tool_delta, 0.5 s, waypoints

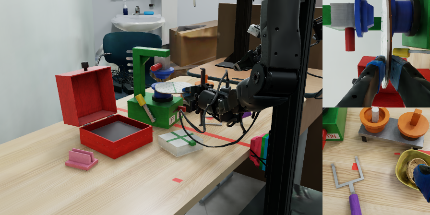R 256 283 1173, -76 50 40, 47 1 88, 94. L 67 329 1038, -55 2 84, 1 100 -2, 4. Camera 470, 0 34 94, 100 1 0

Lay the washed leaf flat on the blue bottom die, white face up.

R500500500500500500501 L503500562500501499496
